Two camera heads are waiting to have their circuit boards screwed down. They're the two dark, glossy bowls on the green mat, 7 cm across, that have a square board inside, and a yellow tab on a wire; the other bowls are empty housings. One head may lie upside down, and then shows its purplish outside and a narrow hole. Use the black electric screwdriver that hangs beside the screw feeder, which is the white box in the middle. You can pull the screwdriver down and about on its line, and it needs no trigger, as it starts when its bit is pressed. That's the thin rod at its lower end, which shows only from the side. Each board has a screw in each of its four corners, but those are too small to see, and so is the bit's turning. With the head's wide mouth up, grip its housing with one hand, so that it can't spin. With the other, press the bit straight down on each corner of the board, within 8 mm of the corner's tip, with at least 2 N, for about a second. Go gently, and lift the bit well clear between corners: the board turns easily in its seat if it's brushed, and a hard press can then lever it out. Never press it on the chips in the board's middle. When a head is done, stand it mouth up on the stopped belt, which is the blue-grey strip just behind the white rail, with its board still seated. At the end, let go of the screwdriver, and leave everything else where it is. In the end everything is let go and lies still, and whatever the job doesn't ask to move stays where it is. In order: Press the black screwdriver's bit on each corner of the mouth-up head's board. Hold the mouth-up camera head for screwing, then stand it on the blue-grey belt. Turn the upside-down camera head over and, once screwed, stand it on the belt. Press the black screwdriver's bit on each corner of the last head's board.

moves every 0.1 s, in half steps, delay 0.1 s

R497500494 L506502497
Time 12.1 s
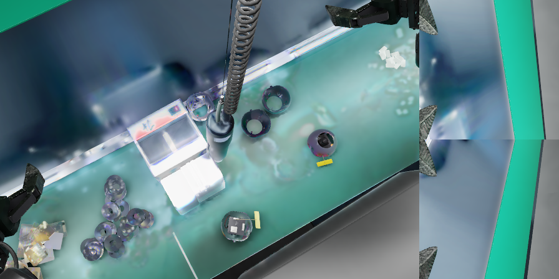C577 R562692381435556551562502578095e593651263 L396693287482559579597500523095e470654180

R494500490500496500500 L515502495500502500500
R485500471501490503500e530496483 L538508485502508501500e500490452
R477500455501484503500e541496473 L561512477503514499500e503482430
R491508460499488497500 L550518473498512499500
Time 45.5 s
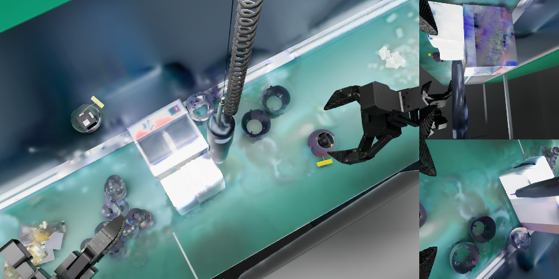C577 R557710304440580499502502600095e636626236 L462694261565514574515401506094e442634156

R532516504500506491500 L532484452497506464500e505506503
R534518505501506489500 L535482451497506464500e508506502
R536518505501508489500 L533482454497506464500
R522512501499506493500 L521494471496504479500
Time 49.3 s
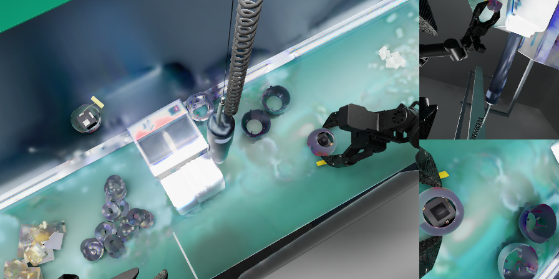C577 R566739305454588505512500599070e629633238 L477685239571476567459409511094e442635157

R499444502
R500458500
R502488497
R503502495
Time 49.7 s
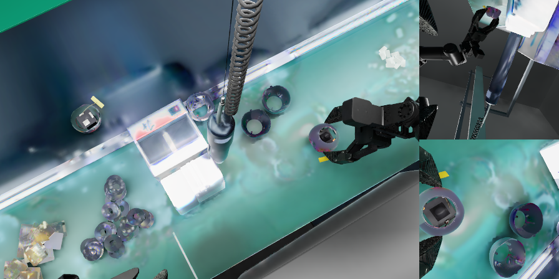C577 R566732306453588506511500599070e631631237 L477685239571476567459409511094e442635157

hold
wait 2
R500492496501500503490 L504502500
R499484495 L508502502
R490472490502502508490 L518502505
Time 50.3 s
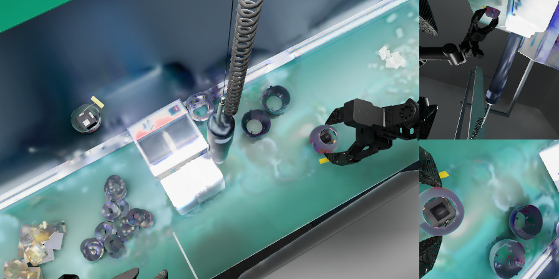C577 R566731305453588506511500599070e632630236 L477685239571476567459409511094e443635157

R479464481503504515490 L526502508
R472460468504506521490 L534500510
R470460460507506525490 L535500511
R467462453506506526490 L537500512
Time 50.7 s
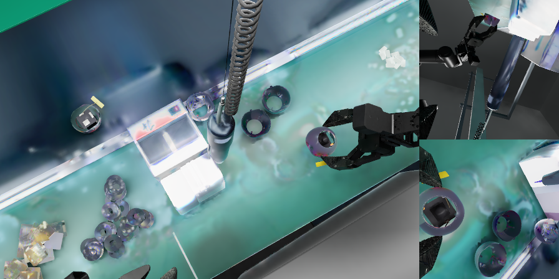C577 R560723301442581509514498599070e632628229 L483686240571477566460409512094e445637157

R467464453505506528490 L537502512
R466462455505506528490 L537500512
R470466455505508528490 L535500511
R468466454505508528490 L535500511
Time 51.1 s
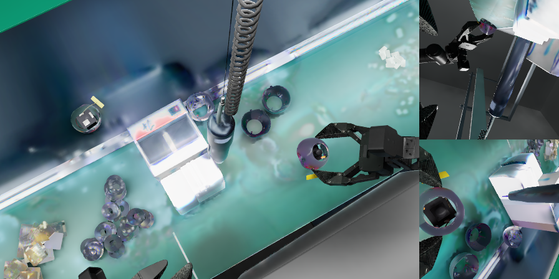C577 R552714293427566515517496598070e631624218 L490686242571477566460409511094e449639156

R468468454505508528490 L537502512
R465468452505506528490 L537500512
R465468452503506527490e497488482 L539500513
R464466454505506528490e500490491 L539500513
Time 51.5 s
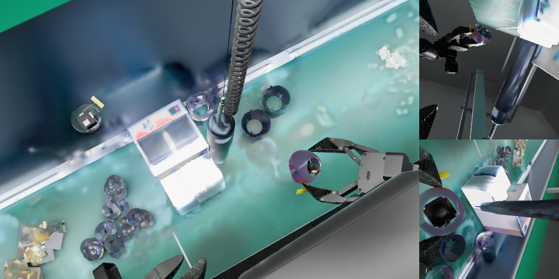C577 R544706284415548522522496597070e628622210 L497687245571477566460409511094e453640156

R465468452505504528490 L537500512
R465468452503506527490 L538500510
R463466456505508528490 L538502510
R462464458505506528490e491512504 L540502511
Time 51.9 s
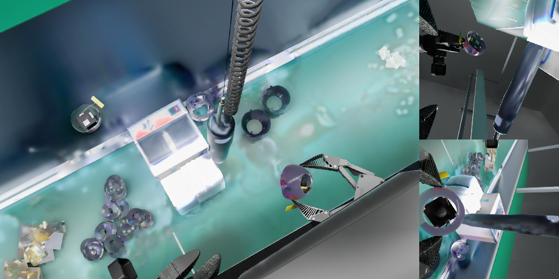C577 R536698275408529526526497596070e626621208 L504688247571477567460409511094e458642156

R463468460505506528490e497516514 L537500512
R476482473502502517490 L524498507
R480488479502502513490 L519500506
R479478481504504516490 L521502507
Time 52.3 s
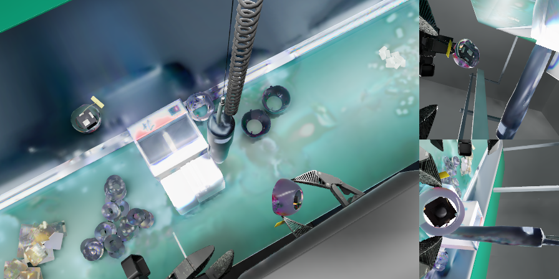C577 R530692268405513530530498595070e624624208 L510688248571476567459409511094e461643156

R476482477503504515490e497516514 L522500506
R481486485502502513490e504512521 L518500505
R487488483502498508490 L516500504e520506502
R490492490502502508490 L513500505
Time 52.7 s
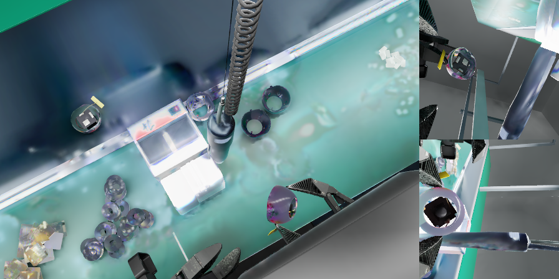C577 R527688264405503532532499595070e623627210 L513689249571476566459409511094e463644157

R490492490501502507490 L509498505
R489494491501502507490e504510516 L507500504
R491490492503502506490e507510520 L507500504
R490494490501498505490 L509500505
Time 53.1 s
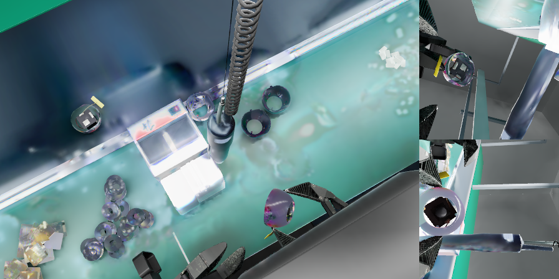C577 R525686263406497534534500594070e622628211 L515689250571476566459409511094e465645157

R492494493 L507500504
R497498498 L505498503
hold
hold
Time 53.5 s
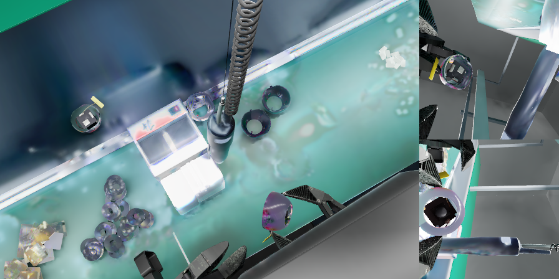C577 R524685262406496533533500594070e622629212 L516689250571476566459409511094e466645157

hold
hold
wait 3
L506496506
L513494514
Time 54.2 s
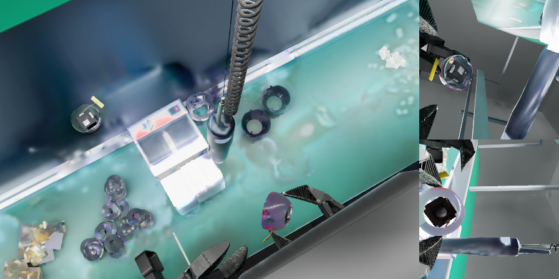C577 R524685261406495533533500594070e622629212 L517688250571476567459409511094e467645157

L528484532
L538480542
L536476541
L520486525
